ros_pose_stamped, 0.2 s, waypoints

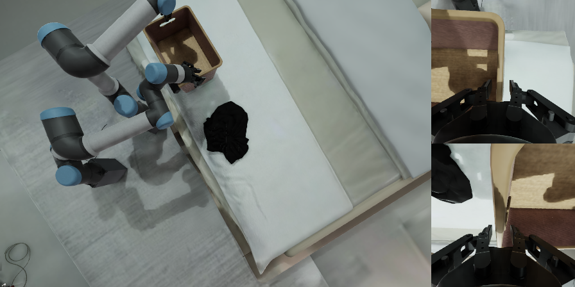R 279 607 662, 23 59 -78, -93 37 0, 36. L -60 744 661, -7 -20 -98, -93 37 -1, 35. Camera 598 327 1587, -6 6 -100, 79 61 -1
right_pose: {position: {x: 0.2792, y: 0.6067, z: 0.6617}, orientation: {x: -0.529, y: 0.780, z: 0.188, w: 0.276}}
right_gripper: {position: 0.0359}
left_pose: {position: {x: -0.0597, y: 0.7439, z: 0.6611}, orientation: {x: 0.557, y: -0.824, z: 0.062, w: 0.086}}
left_gripper: {position: 0.0352}

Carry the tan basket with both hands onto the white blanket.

right_pose: {position: {x: 0.2786, y: 0.6064, z: 0.6611}, orientation: {x: -0.529, y: 0.781, z: 0.188, w: 0.272}}
right_gripper: {position: 0.0453}
left_pose: {position: {x: -0.0592, y: 0.7433, z: 0.6602}, orientation: {x: 0.556, y: -0.824, z: 0.062, w: 0.087}}
left_gripper: {position: 0.0452}
